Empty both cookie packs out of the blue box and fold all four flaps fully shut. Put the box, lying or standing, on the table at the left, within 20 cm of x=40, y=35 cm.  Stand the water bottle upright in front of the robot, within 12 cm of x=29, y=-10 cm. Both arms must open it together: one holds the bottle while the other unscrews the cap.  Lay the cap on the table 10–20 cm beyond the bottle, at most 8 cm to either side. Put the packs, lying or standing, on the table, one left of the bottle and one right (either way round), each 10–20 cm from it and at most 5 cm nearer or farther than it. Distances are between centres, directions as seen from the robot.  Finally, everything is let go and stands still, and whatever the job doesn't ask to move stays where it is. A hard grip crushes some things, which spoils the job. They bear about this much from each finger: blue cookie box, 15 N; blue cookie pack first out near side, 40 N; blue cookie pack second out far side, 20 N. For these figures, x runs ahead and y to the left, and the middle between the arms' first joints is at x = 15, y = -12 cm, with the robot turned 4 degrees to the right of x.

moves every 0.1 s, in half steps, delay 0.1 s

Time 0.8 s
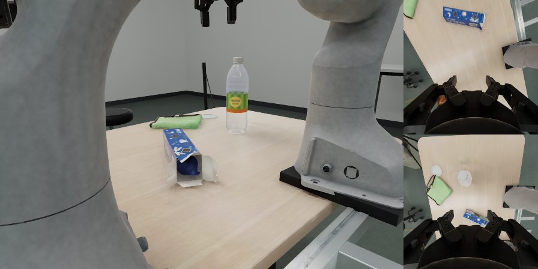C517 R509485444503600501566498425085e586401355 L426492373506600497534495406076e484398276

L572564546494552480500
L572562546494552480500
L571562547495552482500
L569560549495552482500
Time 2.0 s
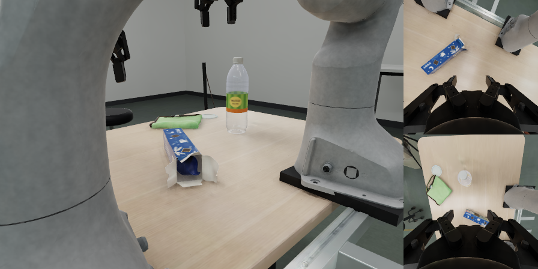C517 R509485444503600501566498425085e586401355 L456513389517596477453487413076e469392302

L572560554494552480500
L574560553494552480500
L574560550492552479500
L575560551492552479500
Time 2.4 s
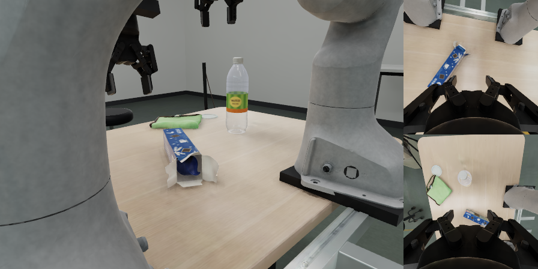C517 R509485444503600501566498425085e586401355 L464519394516594471433489427076e467393313

L574562553491552480500
L569558549492548482500
L562554545491544483500
L546544535493536488500
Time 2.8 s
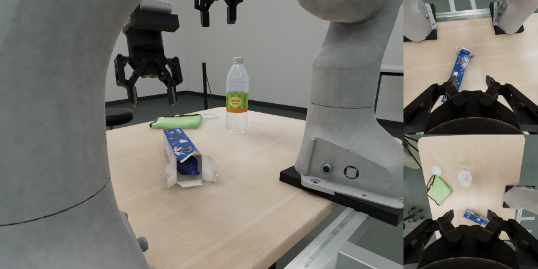C517 R509485444503600501566498425085e586401355 L476527400515592464414494449076e466396327

L535538530494530489500
L525530523494526492500
L519526518494524495500
L512518511494518497500
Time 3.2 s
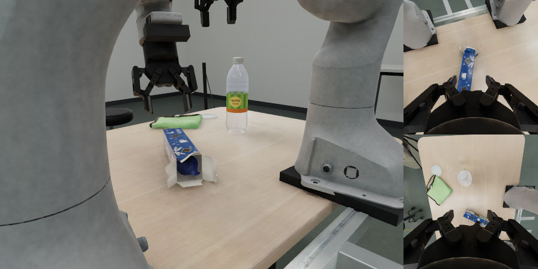C517 R509485444503600501566498425085e586401355 L482532405515591461408498462076e467400336

L510516510494516497500
L509516508494516497500
L509516508494516497500
L507518507493516499500
